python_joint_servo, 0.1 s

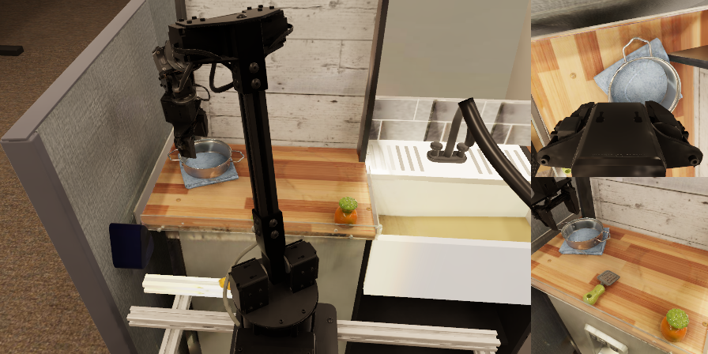R joints 31 13 15 -6 55 -46, 308 160 94, 14 -3 -99, 97 -18 14, 49. Camera -325 -19 523, 78 7 -62, 8 -100 -1
arm.servo_j([0.541, 0.220, 0.264, -0.103, 0.964, -0.800])
arm.gripper.move(0.049)

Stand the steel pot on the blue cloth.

finish()
